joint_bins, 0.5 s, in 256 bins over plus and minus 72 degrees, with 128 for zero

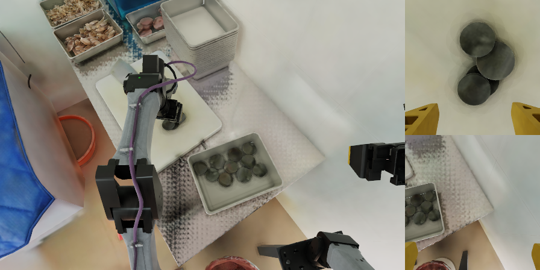R joints -21 58 98 -90 -5 -11, 176 -279 357, 63 -14 -76, -15 -99 5, 93. L joints -12 132 123 -64 3 11, 503 113 102, 27 -11 -96, -41 -91 -1, 57. Camera 93 85 750, 43 -10 -90, -22 -97 0

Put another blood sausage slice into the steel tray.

128 128 128 128 128 128 255 128 128 128 128 128 128 160
